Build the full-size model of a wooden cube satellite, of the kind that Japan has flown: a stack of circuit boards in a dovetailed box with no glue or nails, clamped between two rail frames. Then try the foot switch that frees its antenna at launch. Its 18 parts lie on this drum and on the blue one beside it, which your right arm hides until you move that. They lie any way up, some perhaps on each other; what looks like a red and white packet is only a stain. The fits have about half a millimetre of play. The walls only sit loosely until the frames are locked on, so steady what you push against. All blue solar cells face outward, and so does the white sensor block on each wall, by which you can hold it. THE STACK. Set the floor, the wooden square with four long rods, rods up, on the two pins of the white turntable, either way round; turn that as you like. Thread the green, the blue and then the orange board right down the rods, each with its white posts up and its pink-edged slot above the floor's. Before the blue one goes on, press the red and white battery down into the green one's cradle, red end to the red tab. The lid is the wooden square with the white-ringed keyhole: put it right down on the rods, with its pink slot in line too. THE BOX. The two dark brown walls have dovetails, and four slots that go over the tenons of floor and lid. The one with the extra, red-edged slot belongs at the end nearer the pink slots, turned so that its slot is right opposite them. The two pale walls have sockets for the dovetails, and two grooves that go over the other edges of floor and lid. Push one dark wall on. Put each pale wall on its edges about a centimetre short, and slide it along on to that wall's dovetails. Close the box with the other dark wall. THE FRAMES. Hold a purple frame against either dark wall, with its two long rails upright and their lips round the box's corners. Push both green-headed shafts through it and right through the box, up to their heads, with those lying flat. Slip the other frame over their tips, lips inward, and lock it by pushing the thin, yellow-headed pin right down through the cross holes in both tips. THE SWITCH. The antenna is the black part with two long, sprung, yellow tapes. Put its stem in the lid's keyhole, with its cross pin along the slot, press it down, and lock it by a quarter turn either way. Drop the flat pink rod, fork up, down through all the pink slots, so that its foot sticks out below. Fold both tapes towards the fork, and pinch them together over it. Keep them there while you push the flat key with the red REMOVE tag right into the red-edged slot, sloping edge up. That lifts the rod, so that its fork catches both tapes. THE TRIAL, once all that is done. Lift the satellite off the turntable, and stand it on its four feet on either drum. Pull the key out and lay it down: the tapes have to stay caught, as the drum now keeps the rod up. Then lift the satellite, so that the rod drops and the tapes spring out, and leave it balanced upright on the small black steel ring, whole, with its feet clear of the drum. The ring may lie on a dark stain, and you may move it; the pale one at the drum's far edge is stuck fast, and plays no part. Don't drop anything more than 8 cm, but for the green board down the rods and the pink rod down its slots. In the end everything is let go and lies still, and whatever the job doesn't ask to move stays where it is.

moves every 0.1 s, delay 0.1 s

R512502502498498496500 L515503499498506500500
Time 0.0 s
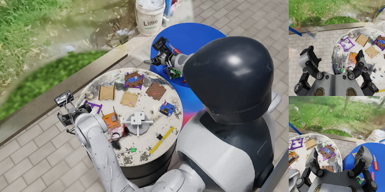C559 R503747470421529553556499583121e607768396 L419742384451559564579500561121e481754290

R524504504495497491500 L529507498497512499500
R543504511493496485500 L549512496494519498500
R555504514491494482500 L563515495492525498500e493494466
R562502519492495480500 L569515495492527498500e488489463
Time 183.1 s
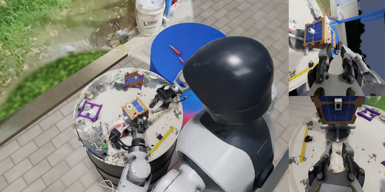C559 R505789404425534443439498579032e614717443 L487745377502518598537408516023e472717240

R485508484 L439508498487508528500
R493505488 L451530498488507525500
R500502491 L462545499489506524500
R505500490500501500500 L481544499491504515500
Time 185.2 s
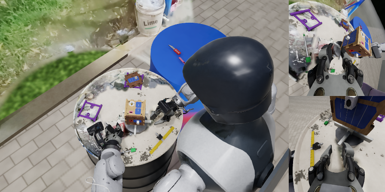C559 R510790391422534447443499582032e618719442 L467768375500540591583449522023e471718242

R500491550507503487500 L535535487504512526508
R483486563511504484500 L541540485503512526510
R474489567512505481500 L539540484503512526506
R468487565513504482500e469487507 L531535495503510520500
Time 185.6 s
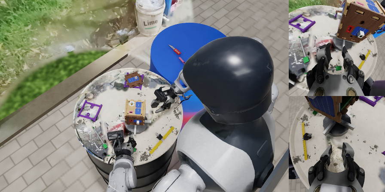C559 R507789414433560457448504586032e617712443 L481782370501535594599488503035e474723242

R468489564513504481500e459490506 L523530506502507514500
R468489562512504481500 L511518518501503507500
R467489562512504480500 L503510524
R466489562512504480500 L496503518
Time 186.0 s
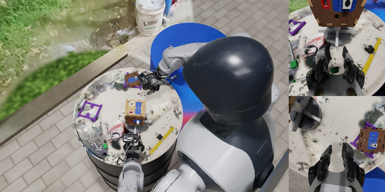C559 R497787440454585473455504589032e599707444 L487792375503534594600500497035e476732245

R466490561513504480500 L494501509
R472492548510503484500e433500477 L491500503500502500500
R477494534507502489500e443506474 L490499502500503500500
R486499514503502495500 L484498501501506500500
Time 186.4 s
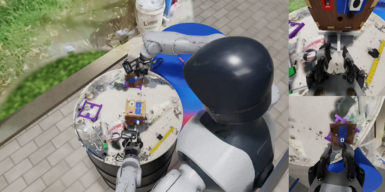C559 R488784460474596487459502591032e576705439 L485792377505534594600499495035e476734248

R493501501 L482498502501509500500
R499501498 L479499503500506502500
L482499503500504502500
L493498500500500501500
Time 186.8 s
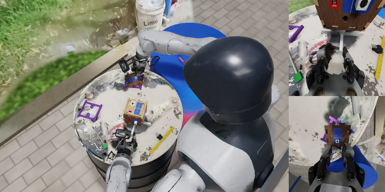C559 R486784462476596489460501592032e570706435 L480792378517534593598499483036e473733249

L499498499500496500500
L504499498
L503499499
hold
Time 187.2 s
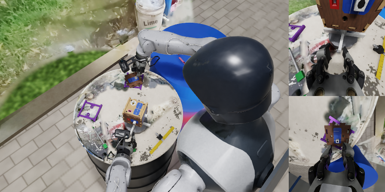C559 R486784462476596489460501592032e570706436 L480792378513534593599500486036e473732249

hold
R502501488496497506500 L499496492
R505502476493495511500 L498493484
R512502462488491518500 L497493480
R515503450483488523500 L498492480
